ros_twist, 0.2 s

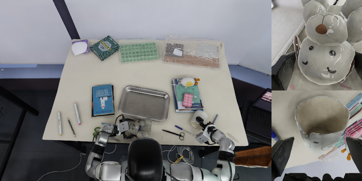R 273 -330 68, 64 13 -76, 44 75 50, 81. L 247 61 31, 20 -87 -45, -98 -18 -9, 81. Camera -29 23 1052, 45 3 -89, 2 -100 -2

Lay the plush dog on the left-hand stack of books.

right_twist: {linear: {x: 0.000, y: 0.000, z: 0.000}, angular: {x: 0.00, y: 0.00, z: 0.00}}
right_gripper: {position: 0.081}
left_twist: {linear: {x: 0.003, y: -0.022, z: -0.011}, angular: {x: 0.00, y: 0.00, z: 0.00}}
left_gripper: {position: 0.081}
